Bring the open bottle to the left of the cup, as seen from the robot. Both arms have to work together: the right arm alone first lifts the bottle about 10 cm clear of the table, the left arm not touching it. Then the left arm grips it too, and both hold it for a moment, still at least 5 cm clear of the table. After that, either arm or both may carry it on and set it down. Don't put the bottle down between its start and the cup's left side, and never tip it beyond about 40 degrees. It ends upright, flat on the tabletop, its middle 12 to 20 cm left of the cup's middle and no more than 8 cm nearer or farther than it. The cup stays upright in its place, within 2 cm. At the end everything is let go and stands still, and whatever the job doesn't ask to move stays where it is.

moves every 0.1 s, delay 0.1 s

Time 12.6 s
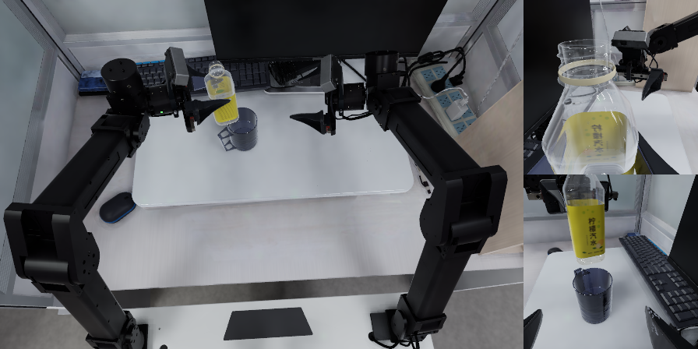C567 R520653356402520509510502599086 L481640355594508532532500405054

R525493491500521500500 L431511495500470499490
R522494491500520500500 L434521495500471499490
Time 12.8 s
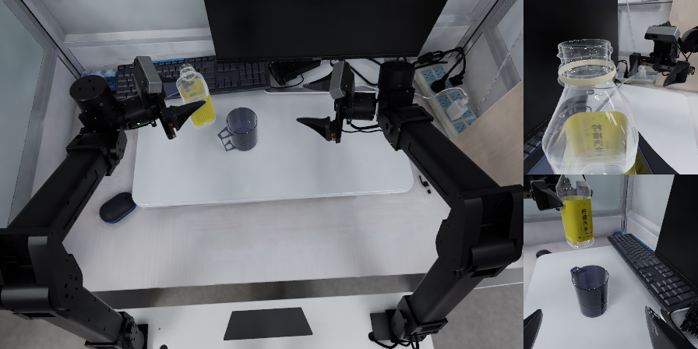C567 R525651353404520521522502597086 L468640353587508549549500413054

R516496493500516500500 L451538498500472499490
R512496496500512500500 L465547500501474500490
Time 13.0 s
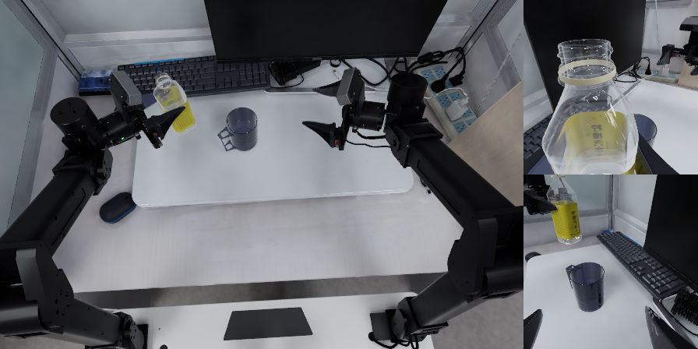C567 R528650351407520531533502595086 L456645352577508563564499423054

R508498501500508500500 L482548503502480500490
R504499503500505500500 L490544504502485500490
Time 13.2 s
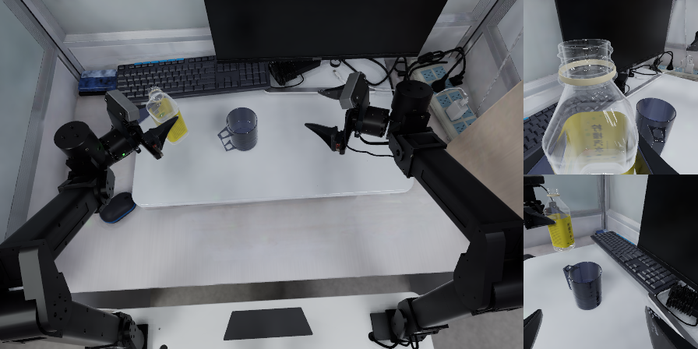C567 R530650349409520537538503592086 L451657351565509575576499435054

R502500503 L495537504502491500490
R502499502 L497530503502495500490
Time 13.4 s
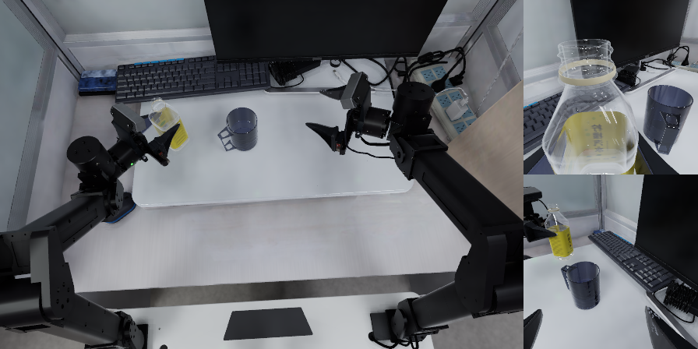C567 R530650350410520538539503592086 L450663352562509578579499438054

R502499502 L497521503502497500490
R501499503 L497517503
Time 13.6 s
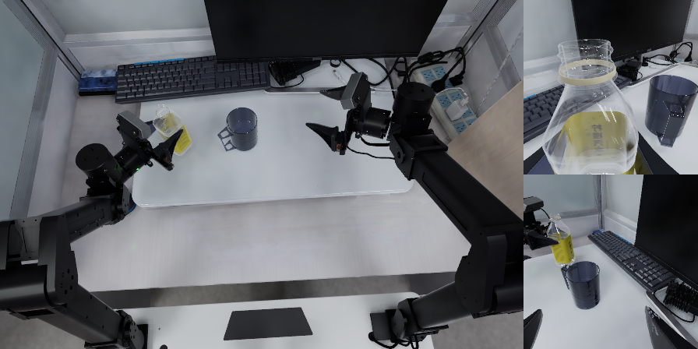C567 R530650350410520538539503592086 L451668352561508579579500439054

R501500502 L497512502
L497510502
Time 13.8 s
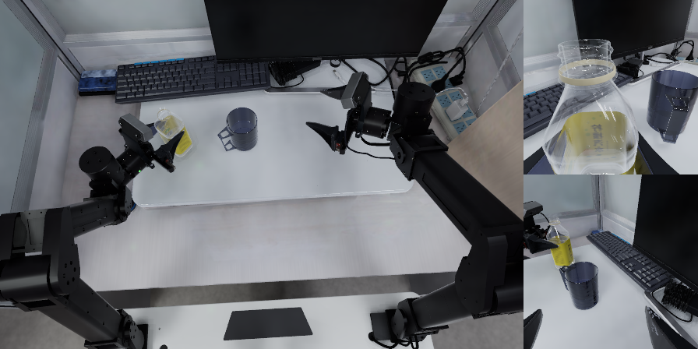C567 R531650350410520539540503591086 L451670352561507579579501439054

L497509502
L497508501
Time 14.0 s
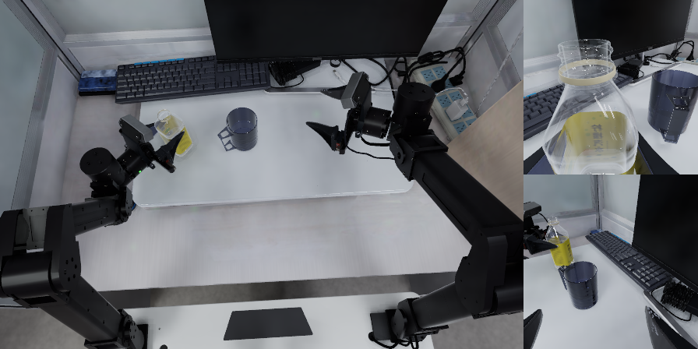C567 R531650350410521540541503591086 L450670352561506579579501439054

L497509501
L497509501498498500490
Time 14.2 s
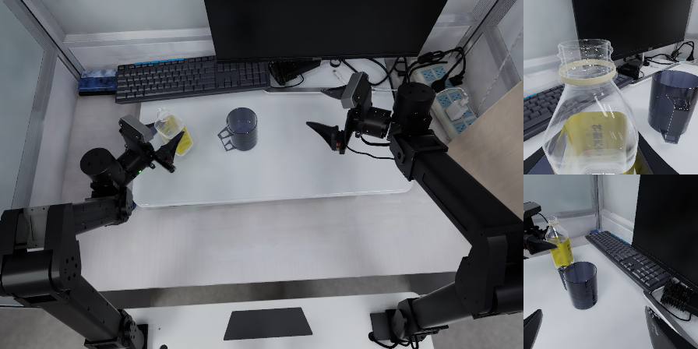C567 R531650350411521540541502591086 L450670352561506579579501439054

L497509501498498500490
L497509501498498500490
L497508501497498500490
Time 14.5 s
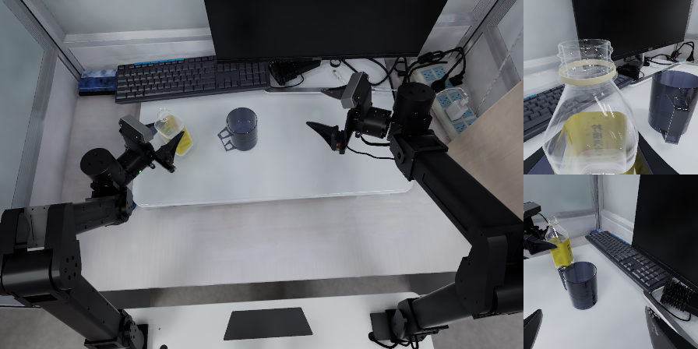C567 R531650350411521540541502591086 L450670352561505579579502439054

L498508501497498500490
L498508501497498500490
